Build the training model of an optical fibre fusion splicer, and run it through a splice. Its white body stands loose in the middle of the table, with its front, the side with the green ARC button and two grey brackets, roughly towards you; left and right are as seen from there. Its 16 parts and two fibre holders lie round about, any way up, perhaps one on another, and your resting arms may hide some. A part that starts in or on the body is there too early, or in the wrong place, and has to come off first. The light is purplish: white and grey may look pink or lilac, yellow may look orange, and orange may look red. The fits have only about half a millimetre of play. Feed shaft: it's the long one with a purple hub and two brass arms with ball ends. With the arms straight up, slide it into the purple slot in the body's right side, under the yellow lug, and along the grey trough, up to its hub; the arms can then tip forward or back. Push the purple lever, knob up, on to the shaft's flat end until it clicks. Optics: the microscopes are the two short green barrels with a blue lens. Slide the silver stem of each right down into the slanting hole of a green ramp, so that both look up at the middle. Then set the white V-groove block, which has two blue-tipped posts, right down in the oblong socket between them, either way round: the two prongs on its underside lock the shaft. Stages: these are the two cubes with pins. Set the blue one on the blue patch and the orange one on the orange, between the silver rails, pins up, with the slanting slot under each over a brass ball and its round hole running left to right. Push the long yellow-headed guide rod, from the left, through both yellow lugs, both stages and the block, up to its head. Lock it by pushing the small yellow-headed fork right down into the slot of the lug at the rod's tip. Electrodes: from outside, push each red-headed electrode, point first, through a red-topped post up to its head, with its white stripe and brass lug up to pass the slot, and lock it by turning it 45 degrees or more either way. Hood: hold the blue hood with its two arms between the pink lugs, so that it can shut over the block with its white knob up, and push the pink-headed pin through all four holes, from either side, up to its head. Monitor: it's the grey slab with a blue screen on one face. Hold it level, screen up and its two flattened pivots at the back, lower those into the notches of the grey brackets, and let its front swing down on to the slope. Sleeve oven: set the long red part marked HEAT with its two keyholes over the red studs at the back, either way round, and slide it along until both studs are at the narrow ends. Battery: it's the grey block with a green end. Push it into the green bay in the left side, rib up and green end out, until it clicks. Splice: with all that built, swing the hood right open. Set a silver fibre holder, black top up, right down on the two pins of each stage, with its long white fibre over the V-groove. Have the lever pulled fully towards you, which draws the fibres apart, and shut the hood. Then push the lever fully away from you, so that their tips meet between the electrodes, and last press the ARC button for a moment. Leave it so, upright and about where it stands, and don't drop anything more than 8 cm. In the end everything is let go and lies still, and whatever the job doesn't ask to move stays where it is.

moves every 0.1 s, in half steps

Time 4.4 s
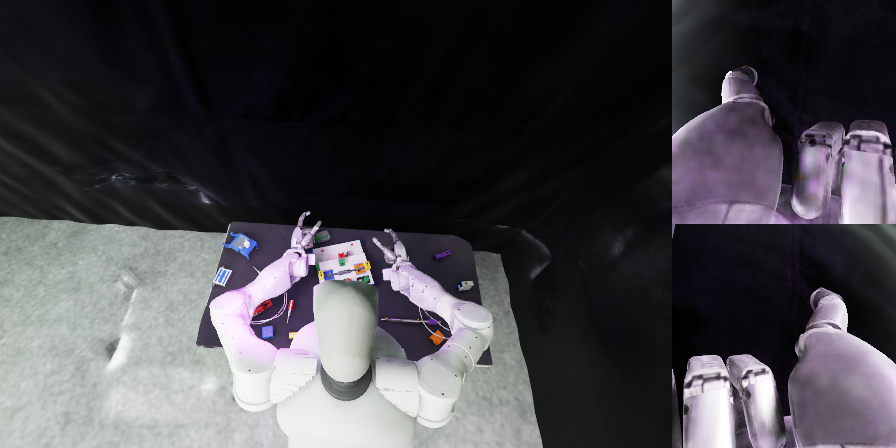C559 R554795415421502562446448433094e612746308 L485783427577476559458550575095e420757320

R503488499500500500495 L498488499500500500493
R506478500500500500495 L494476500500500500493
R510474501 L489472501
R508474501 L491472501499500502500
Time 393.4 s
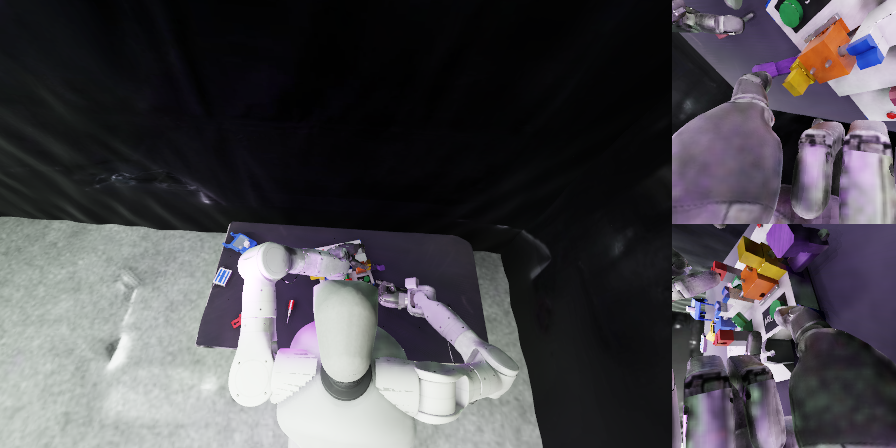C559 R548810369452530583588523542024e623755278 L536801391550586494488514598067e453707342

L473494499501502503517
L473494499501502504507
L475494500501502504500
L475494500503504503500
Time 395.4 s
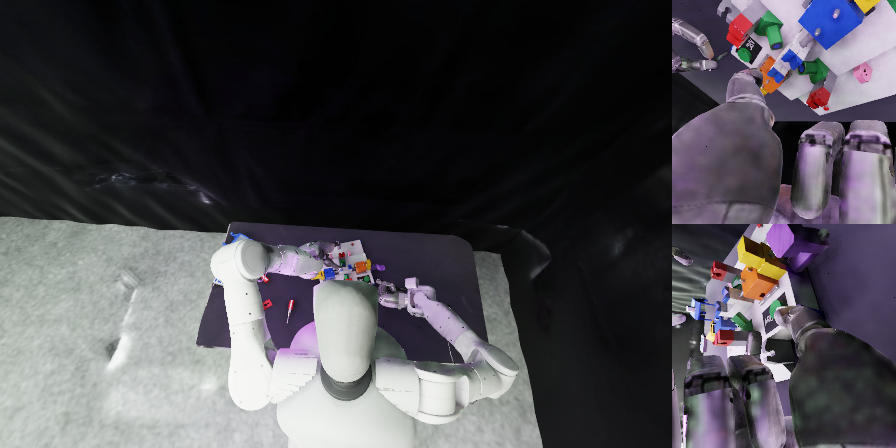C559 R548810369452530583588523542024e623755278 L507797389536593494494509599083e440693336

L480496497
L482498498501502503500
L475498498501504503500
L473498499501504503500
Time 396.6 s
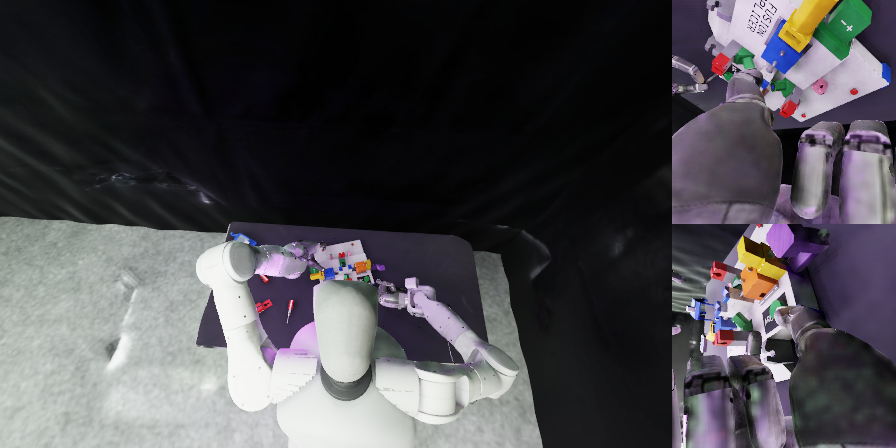C559 R548810369452530583588523542024e623755278 L491796388529596494499506600083e434689332

L473500499
L473500499501502504500
L473500497501504504500
L475498498501504503500e482500492
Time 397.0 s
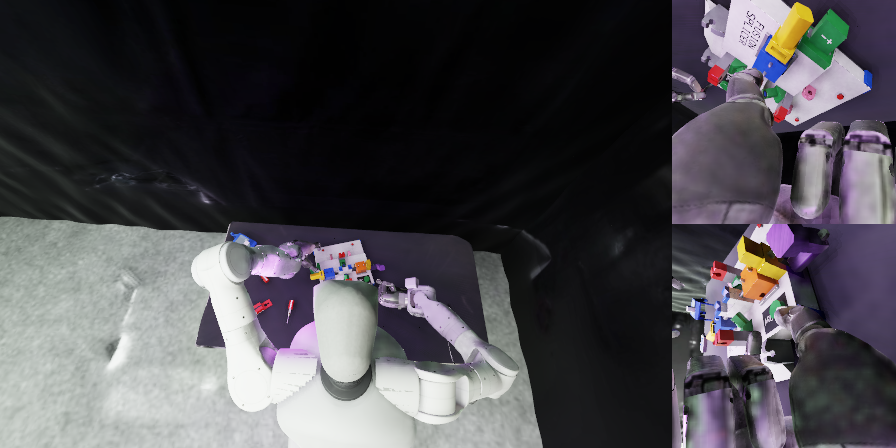C559 R548810369452530583588523542024e623755278 L486796388526596494500506600083e432687330

L481500500
L479500499501500504500
L473500497502502505500
L473500499501504503500
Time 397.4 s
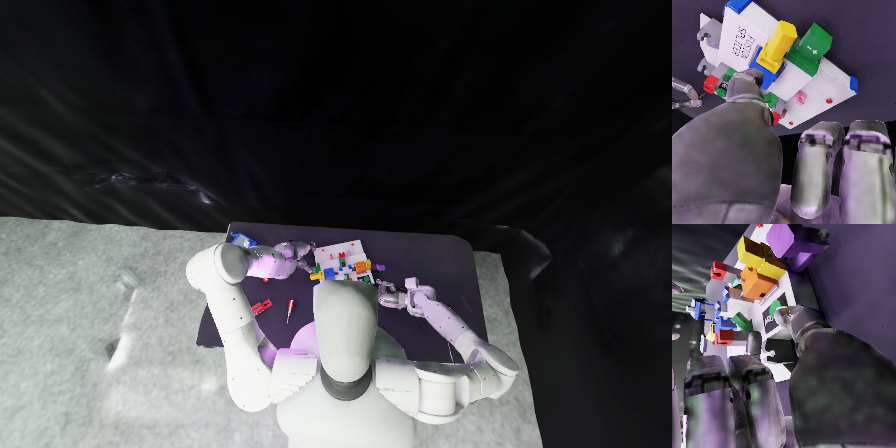C559 R548810369452530583588523542025e623755278 L480796387523597495502505600083e429687329

L475502500501504503500
L473502499501502504500
L473500497501502504500
L473500497502502505500
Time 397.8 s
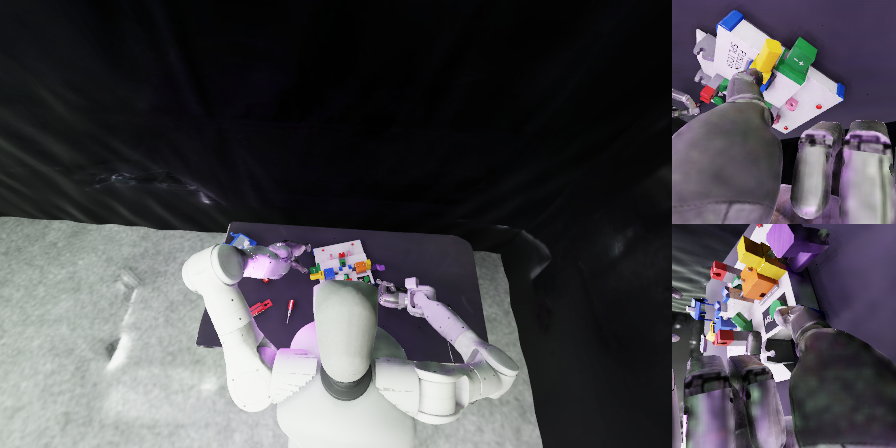C559 R548810369452530583588523542025e623755278 L474797387520598495503504600083e427686328

L481500500
L481500500501502503500
L475502498
L473502499501502503500
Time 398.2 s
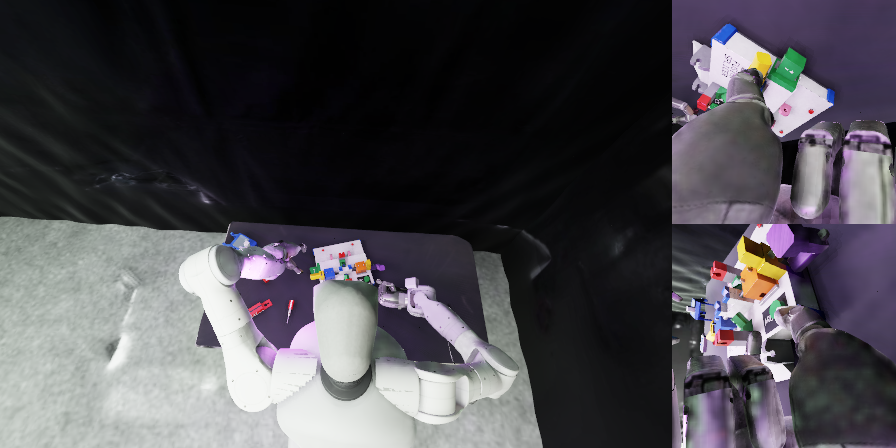C559 R548810369452530583588523542025e623755278 L469797386518598495504504600083e426685327

L473502499501504504500
L475500500
L475500498501502504500
L473502497502502505500
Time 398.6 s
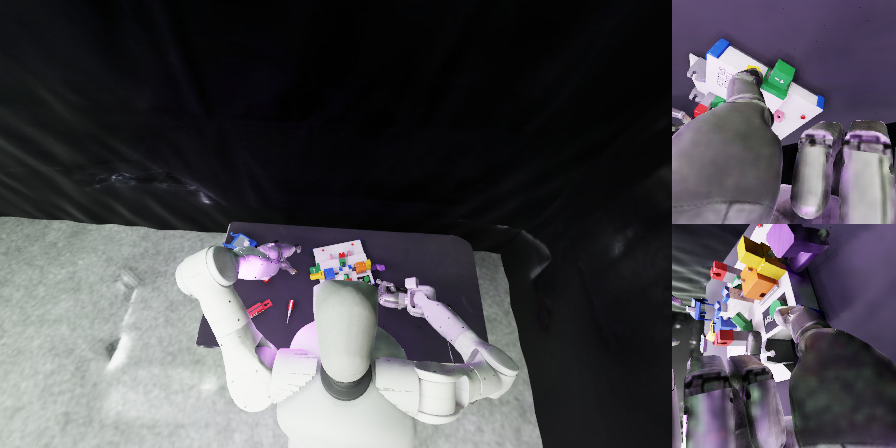C559 R548810369452530583588523542025e623755278 L463798386514599496506503600083e425685325

L479502499
L479502499501502503500
L475502500501504504500
L475502500
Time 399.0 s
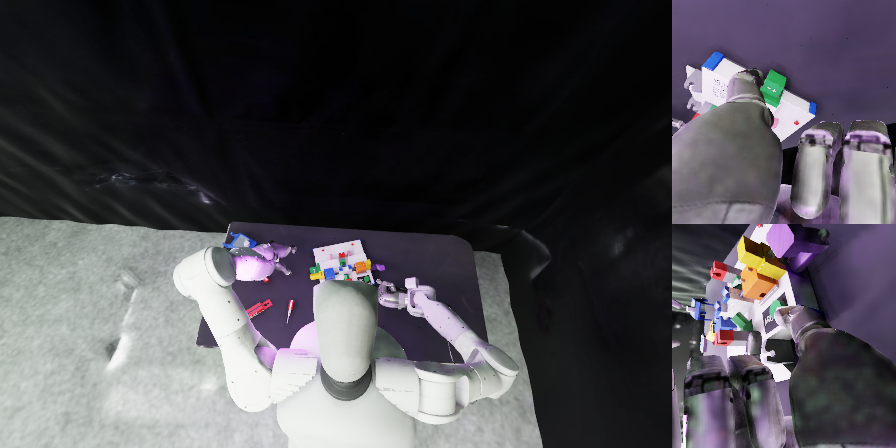C559 R548810369452530583588523542025e623755278 L457799386512599496508503600083e424684325

L475502498501502503500
L473502497502504505500
L473502499
L475502500501502503500e485504493
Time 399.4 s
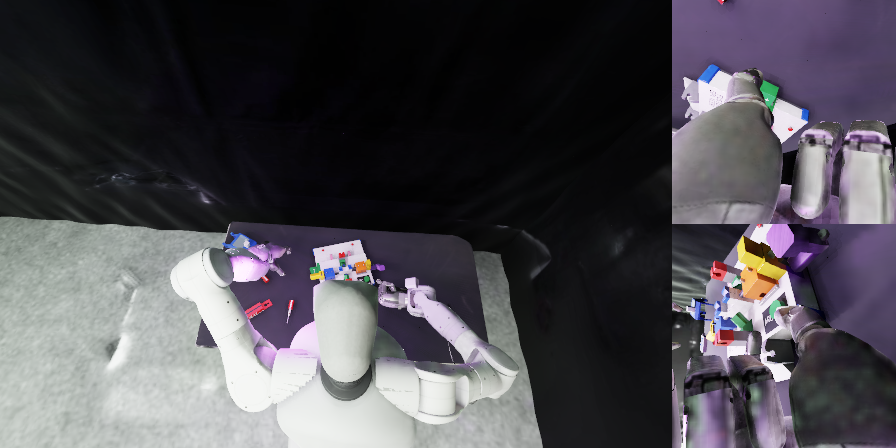C559 R548810369452530583588523542025e623755278 L452799385509600497510502599083e422684324

L481502500
L479504499501502504500
L475504498
L473502497501502503500
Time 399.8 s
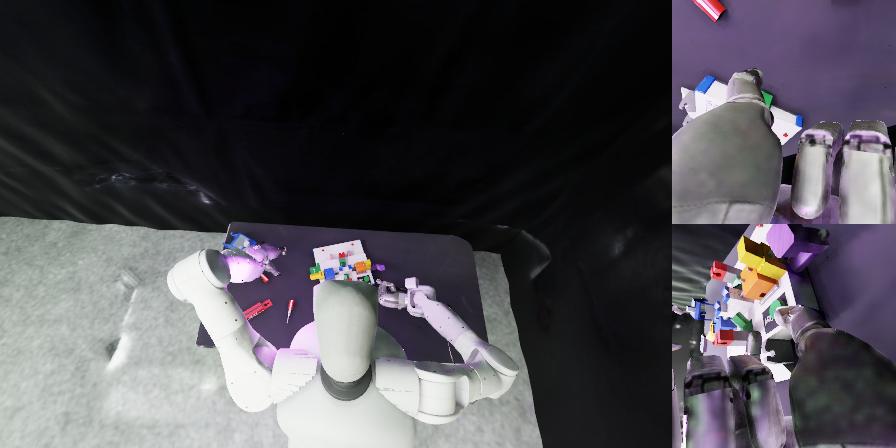C559 R548810369452530583588523542025e623755278 L446800385506600497511502599083e421685323

L473502499502504505500
L475504500
L475504498501502503500
L473504497501502504500
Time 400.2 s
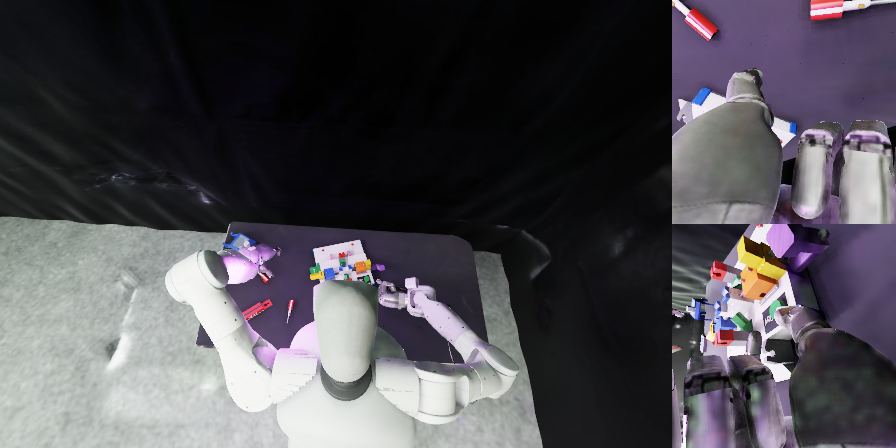C559 R548810369452530583588523542025e623755278 L441801384503600498513501599083e420685322

L481502500
L481502500501502503500
L475504498501504503500
L473506497501504503500
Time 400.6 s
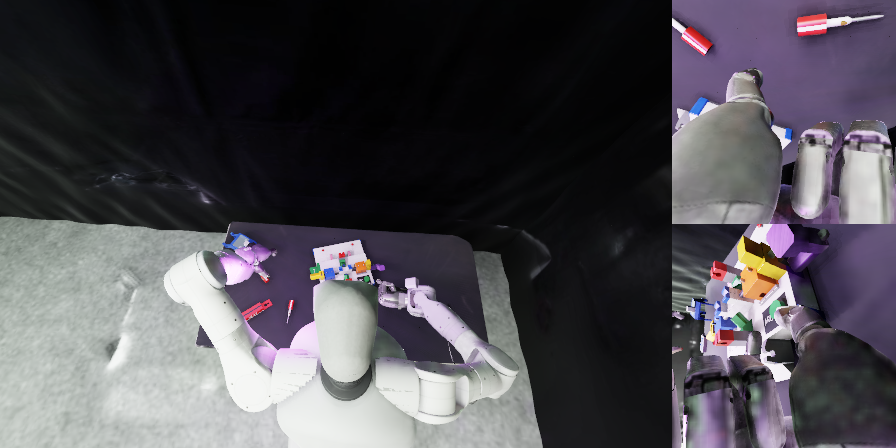C559 R548810369452530583588523542025e623755278 L436802384500600499514501599083e419685322

L473506499501502504500
L475504500501502504500
L475504498501504504500
L473506497
